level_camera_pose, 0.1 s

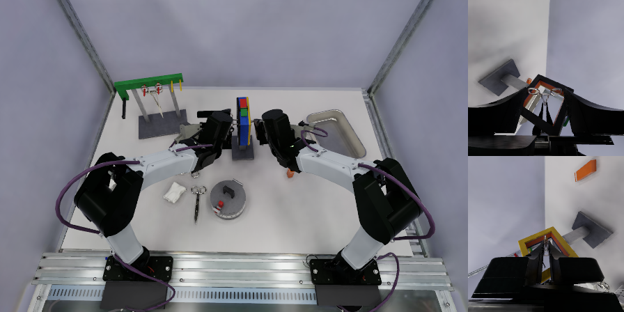R 76 687 550, -7 48 88, 2 88 -48, 8. L -30 690 549, 1 47 88, -2 -88 47, 82. Camera 854, -1 85 52, 100 1 0
R519672387493548588502588452008 L492672387501547588498412547082

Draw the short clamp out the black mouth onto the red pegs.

R520672388494548588502588452000 L492673387501547588498412547081
